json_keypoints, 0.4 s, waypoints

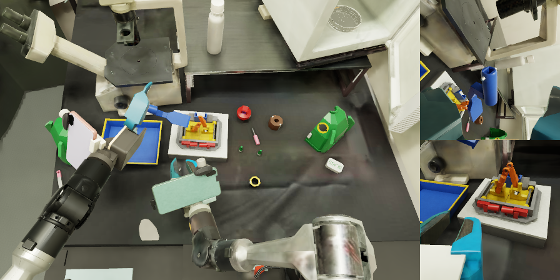R 307 14 94, 91 11 -40, 10 -99 -4, 22. L 395 95 263, 88 -37 -29, 14 -38 91, 18. Camera -2 10 846, 45 -10 -89, -12 -99 5
{"right": {"points": [198.0, 0.4, 141.7, 305.0, 34.5, 94.7, 309.3, -6.9, 92.8]}, "left": {"points": [289.0, 139.6, 297.6, 397.5, 87.6, 280.2, 392.0, 102.1, 245.1]}}

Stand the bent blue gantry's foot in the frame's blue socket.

{"right": {"points": [198.7, -1.4, 142.3, 306.4, 31.5, 96.0, 310.4, -9.3, 94.5]}, "left": {"points": [328.0, 109.6, 320.9, 425.8, 39.5, 317.7, 430.9, 50.1, 301.5]}}
